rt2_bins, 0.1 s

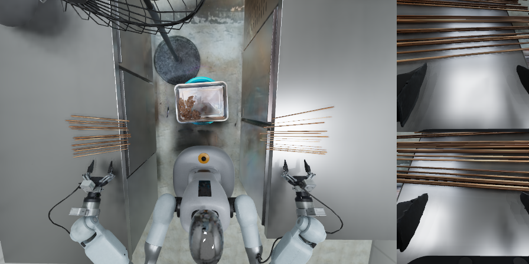R 279 -437 828, 86 0 -51, 0 -100 0, 92. L 269 518 827, 85 -2 -52, -1 -100 3, 92. Camera 530 20 1600, -14 2 -99, 0 -100 -2

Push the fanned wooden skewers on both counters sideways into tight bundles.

0 128 128 126 128 128 128 0 127 130 126 128 128 128 0
